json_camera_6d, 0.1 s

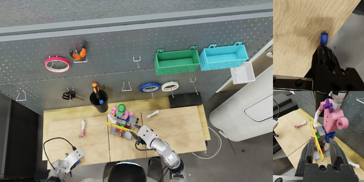R -15 174 961, -72 -37 58, 62 -72 30, 29. L -335 398 1135, 15 27 95, 49 81 -31, 7. Camera 1257, 1 -36 -93
{"right": {"position": [-0.015, 0.174, 0.961], "rotation": [-0.308, -0.580, -0.754, 0.621, -0.723, 0.303], "gripper": 0.029}, "left": {"position": [-0.335, 0.398, 1.135], "rotation": [0.857, -0.515, 0.016, 0.493, 0.812, -0.312], "gripper": 0.007}}

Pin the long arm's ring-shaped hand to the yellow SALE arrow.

{"right": {"position": [-0.015, 0.175, 0.961], "rotation": [-0.307, -0.580, -0.754, 0.622, -0.722, 0.302], "gripper": 0.029}, "left": {"position": [-0.343, 0.395, 1.130], "rotation": [0.858, -0.512, 0.044, 0.501, 0.813, -0.298], "gripper": 0.000}}
